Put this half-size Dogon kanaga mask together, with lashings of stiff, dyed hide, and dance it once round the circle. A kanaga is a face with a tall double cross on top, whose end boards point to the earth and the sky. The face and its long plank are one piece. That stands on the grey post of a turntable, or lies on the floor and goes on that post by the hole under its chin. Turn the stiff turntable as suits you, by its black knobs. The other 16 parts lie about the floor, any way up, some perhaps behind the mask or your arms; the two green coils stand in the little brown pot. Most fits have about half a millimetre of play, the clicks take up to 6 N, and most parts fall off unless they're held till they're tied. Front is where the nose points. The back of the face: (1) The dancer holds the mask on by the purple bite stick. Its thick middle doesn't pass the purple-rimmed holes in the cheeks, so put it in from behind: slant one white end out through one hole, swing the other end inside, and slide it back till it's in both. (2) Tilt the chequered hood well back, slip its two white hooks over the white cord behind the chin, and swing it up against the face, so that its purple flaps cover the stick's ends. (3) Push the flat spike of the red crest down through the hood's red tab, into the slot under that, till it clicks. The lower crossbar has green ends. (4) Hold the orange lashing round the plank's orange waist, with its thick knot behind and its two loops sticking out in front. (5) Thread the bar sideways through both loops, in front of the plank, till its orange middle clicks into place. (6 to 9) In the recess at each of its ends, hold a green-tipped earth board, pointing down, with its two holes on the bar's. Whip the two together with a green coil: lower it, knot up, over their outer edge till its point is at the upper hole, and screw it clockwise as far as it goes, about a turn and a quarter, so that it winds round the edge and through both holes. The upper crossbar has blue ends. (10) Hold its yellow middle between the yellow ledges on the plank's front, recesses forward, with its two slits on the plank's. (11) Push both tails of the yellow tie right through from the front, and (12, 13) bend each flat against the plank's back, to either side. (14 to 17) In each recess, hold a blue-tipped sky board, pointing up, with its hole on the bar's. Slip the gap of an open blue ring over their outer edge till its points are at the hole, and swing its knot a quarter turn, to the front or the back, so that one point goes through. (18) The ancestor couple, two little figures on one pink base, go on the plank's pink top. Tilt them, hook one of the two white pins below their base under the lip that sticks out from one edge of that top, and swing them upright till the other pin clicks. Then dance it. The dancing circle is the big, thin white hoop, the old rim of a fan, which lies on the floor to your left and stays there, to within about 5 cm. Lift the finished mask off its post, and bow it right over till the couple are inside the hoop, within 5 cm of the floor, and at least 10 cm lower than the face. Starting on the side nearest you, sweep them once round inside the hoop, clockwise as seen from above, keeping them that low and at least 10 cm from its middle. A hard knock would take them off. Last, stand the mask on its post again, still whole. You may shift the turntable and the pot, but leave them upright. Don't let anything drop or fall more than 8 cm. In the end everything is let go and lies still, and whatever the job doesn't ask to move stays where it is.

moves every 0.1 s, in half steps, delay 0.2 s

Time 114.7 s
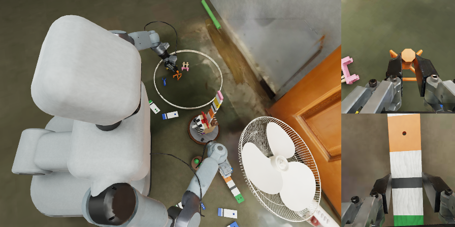C568 R581808281531594484415520451040e510708223 L513798451557574465448499415015e433687416

R522464406463440465490e500452398
R492464414461432469490e494442390
R453472429464426477490e486434390
R413484442470428487490e480428396
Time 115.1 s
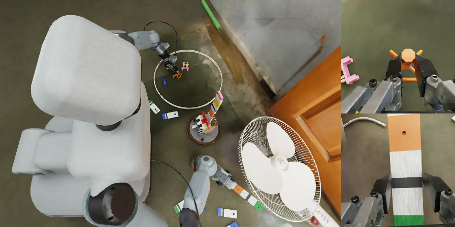C568 R589801261561577479445521419040e510700206 L514797451557574465448499415015e433687416

R387494450476438496490e476430408
R381500462482448502490e475438426
R396500476488460504490e479452446
R430500485494478504490e487470468
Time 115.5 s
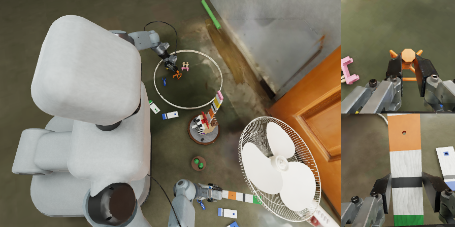C568 R573798248574567497492505400040e506687186 L514797451557574465448499415015e433687416

R472498499498492502490e496488488
R498496504
R504498502
hold
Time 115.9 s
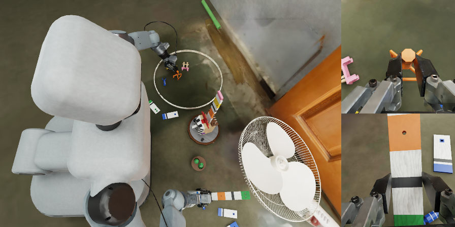C568 R561798245572569505506501400040e503681179 L514797451557574465448499415015e433687416

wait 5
R502498504e500498498
R504494510498494498490e500498498
R508490524496486496490e500498498
R511486534494480494490e500500500
R513480544492474490490e500500500
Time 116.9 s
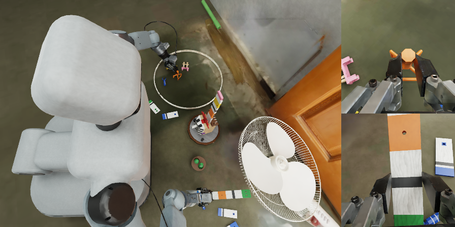C568 R562797246573568506510499400040e503681179 L514797451557574465448499415015e433687416

R511476550490468488490e500502500
R511474554488466486490e498502500
R513470556484464484490e498504502
R511468558480462480490e498504502
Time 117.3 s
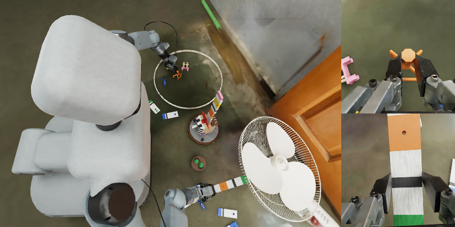C568 R566792256576563517530490405040e503681180 L514797451557574465448499415015e433687416

R509466560478460478490e500504504
R507464558476460476490e500504502
R511460554473462472490e498504502
R511458550471464469490e498506504
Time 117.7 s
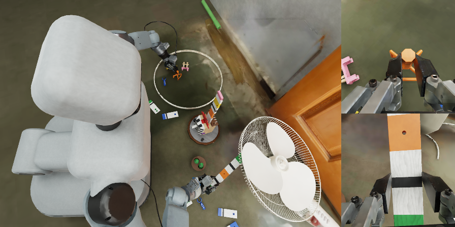C568 R569784268578554531553468421040e503682180 L514797451557574465448499415015e433687416

R511458546469466467490e498506504
R511456542467468467490e498506504
R513452540467472465490e500504502
R515448536469476463490e500506504
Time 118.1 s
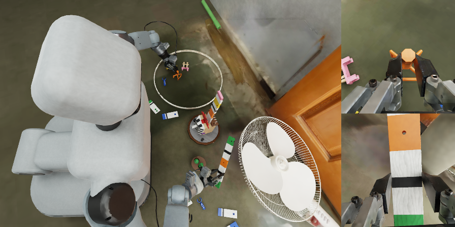C568 R572775279580543541559438448039e503682180 L514797451557574465448499415015e433687416

R513448532471478463490e498506504
R513446528473482462490e498504502
R512446524475484462490e498504502
R508446524477488464490e498504502
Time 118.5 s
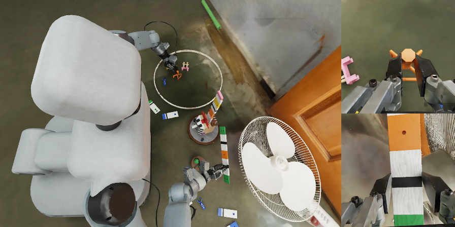C568 R576763286583529548544414476039e503683181 L514797451557574465448499415015e433687416

R508450518479492466490e500504502
R504452518483492470490e500504502
R504458514488494474490e498502500
R502466510490496480490e498502500
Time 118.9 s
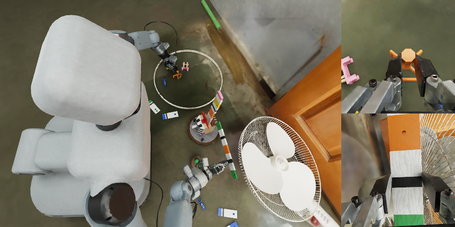C568 R578751291584515551521402495039e503684181 L514797451557574465448499415015e433687416

R500478508492498486490e498502500
R498488504496498492490e498500500
R496496502e500500500
hold
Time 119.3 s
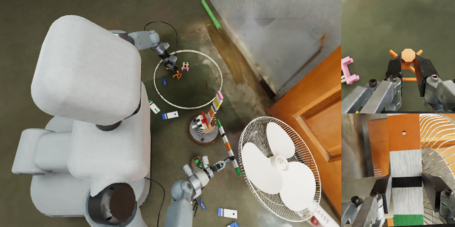C568 R579744293585507553507400502039e503684182 L514797451557574465448499415015e433687416

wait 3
L506482478510506488490
L509464458520512476490
L507458428522516474490
L511454420522514474490
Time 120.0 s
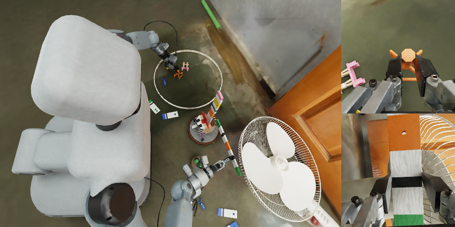C568 R579744293584506553506400502039e503684182 L515795449561572468447508416015e428685415

L518448412519516472490
L518446408519516472490
L518452416518512474490
L515456424514510478490e451504453
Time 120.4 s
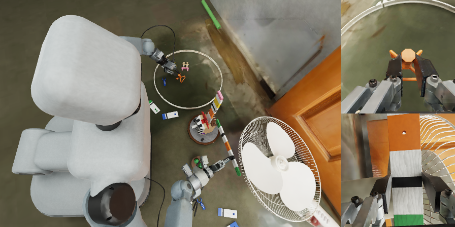C568 R578744293584506553506400502039e503684182 L517786435572564473443532425015e412680409

L515460432514510480490
L517460434514510480490
L517462432514508482490
L515462432514508482490
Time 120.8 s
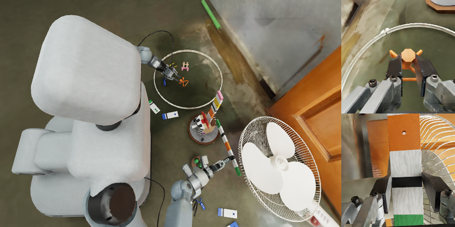C568 R578744293584506553506400502039e503684182 L520778420579556475444550434014e402680400

L511474454508506488490
L511476456506506488490
L513470446512508484490
L513466432512508482490e480494474
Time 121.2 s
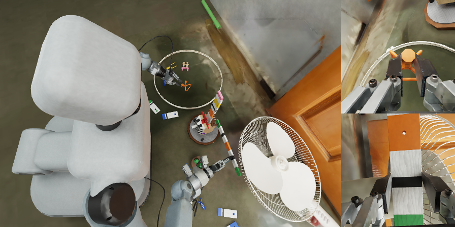C568 R578744293584506553506400502039e503684182 L523771409584549475447561441014e396680393

L509478454506504488490e490486498
L507482450508506490490
L509476442512508486490
L513468428512508484490
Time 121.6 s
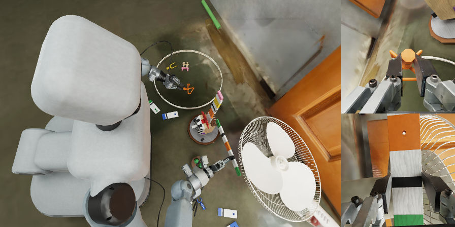C568 R578744293584506553506400502039e503684182 L525766399588541475452571449014e393680389

L509478454508506490490e494488504
L511478454506506488490e498484514
L509476442512508486490
L511474426512508484490
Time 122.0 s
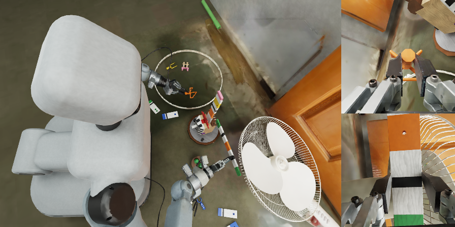C568 R578744293584506553506400502039e503684182 L527760389590535474457580457014e391680385

L509480454508504488490e498494504
L511480456508504488490e502492516
L511478440512510486490
L511472426512510482490
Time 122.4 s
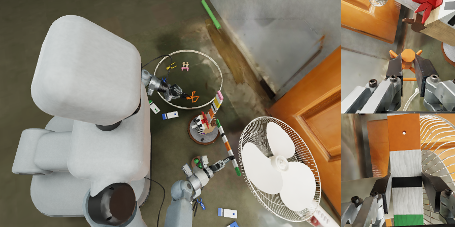C568 R578744293584506553506400502039e503684182 L530756378592527473464587466014e390680383

L509480458508504488490
L511482456508506488490e504506502
L515476444514508482490e508512502
L517474434512510482490
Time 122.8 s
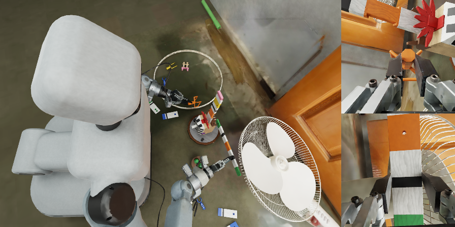C568 R578744293584506553506400502039e503684182 L531752367593521470472593475014e390681382

L517476440512508482490
L515478446514508482490
L513482452512508484490
L509486468508504488490
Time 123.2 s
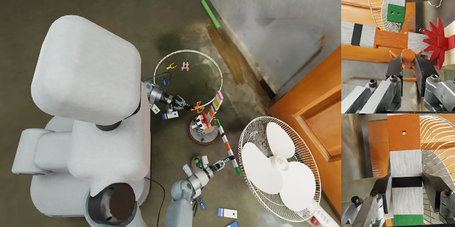C568 R578744293584506553506400502039e503684182 L534747356593512466483598487014e392684381

L508492474506504490490
L508494474506504490490
L508496480506504492490
L506498482506504494490
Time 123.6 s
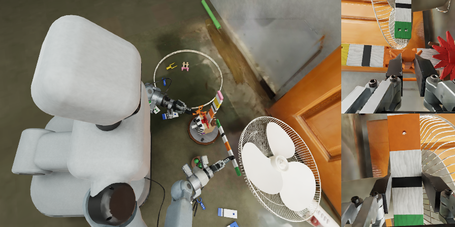C568 R578744293584506553506400502039e503684182 L535744349593505463492599494014e393687380

L504498486506502494490
L504498486504502494490
L504500484504502494490
L506498486504502494490
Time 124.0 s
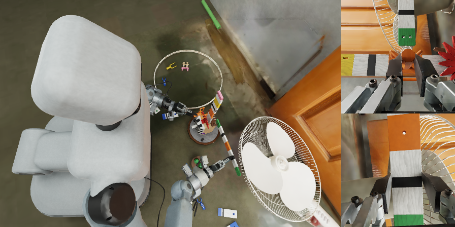C568 R578744293584506553506400502039e503684182 L536743345592502461497600498014e394688379

L504500490
L502502496
hold
hold
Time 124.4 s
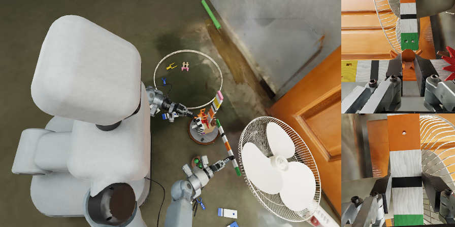C568 R578744293584506553506400502039e503684182 L537742343592500460500600500014e395690379

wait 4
L512504504
L524506510500502502490
L530506511
L532504513
L526504510
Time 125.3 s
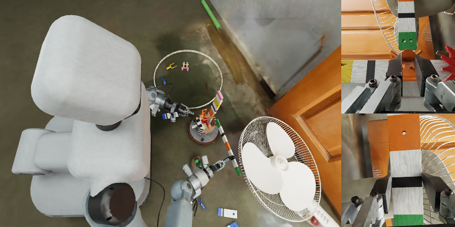C568 R578744293584506553506400502039e503684182 L540743344591500459499600500014e397692379

L520502510
L516502508
L516502508
L514500506
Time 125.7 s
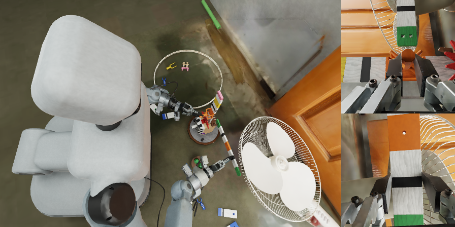C568 R578744293584506553506400502039e503684182 L545744345591501459499600500014e400695380

L514500506
L514500506
L514500506
L514500506
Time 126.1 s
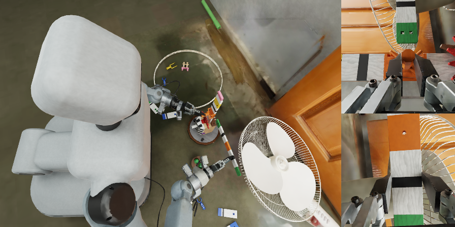C568 R578744293584506553506400502039e503684182 L548744346591501459499600500014e402697381

L514500506
L508500504
hold
hold
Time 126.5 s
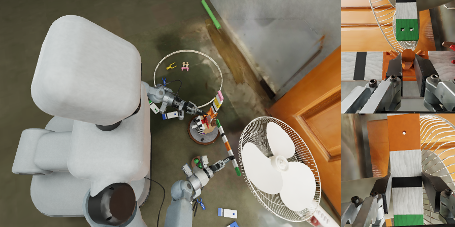C568 R578744293584506553506400502039e503684182 L550744347591501459499600500014e404698381

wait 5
R498500508
R498500514
R496500514 L504500502
R496500514502500502490e472522499
R496500514e466526499
R498498510
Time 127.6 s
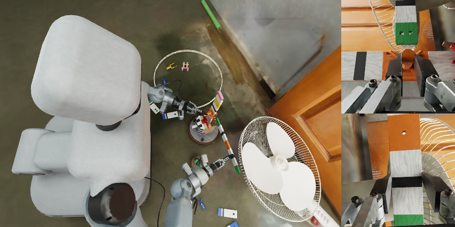C568 R578744295584506554506400502039e503685182 L550744347591500459499600500014e404698381

R500498506
R500498504
hold
hold
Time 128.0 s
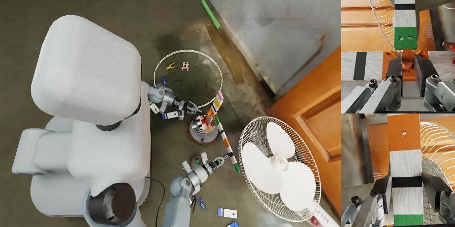C568 R577744297584507554507400501039e499688183 L550744347591500459499600500014e404698381

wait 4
R500500504
R500500508
R498500510
R498500508e482514500
R496500508e476516500
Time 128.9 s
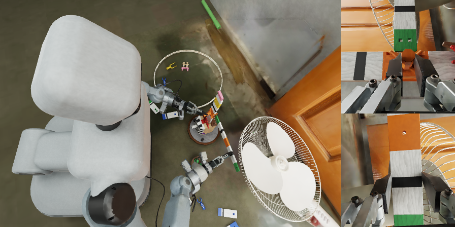C568 R577744298584507554507400501039e499689183 L550744347591500459499600500014e404698381

R496502508
R496500512
R496500512
R496500510502498500490
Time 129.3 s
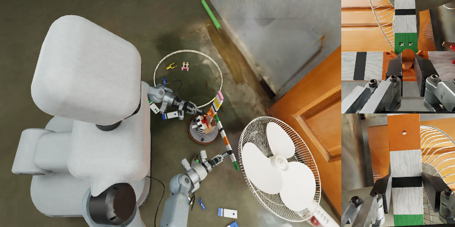C568 R577744300584507553507400502039e497691184 L550744347591500459499600500014e404698381

R496500512e482514502
R496500514e478518504
R496502514
R498500510
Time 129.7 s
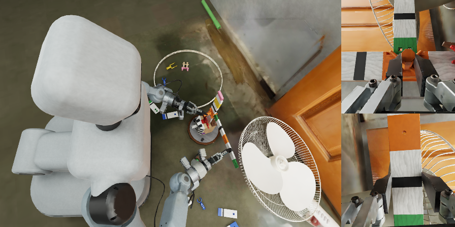C568 R576744302584506554507400501039e496693185 L550744347591500459499600500014e404698381

R500498510
R498498512
R498498512500498500490e480514504
R498500506e480512500
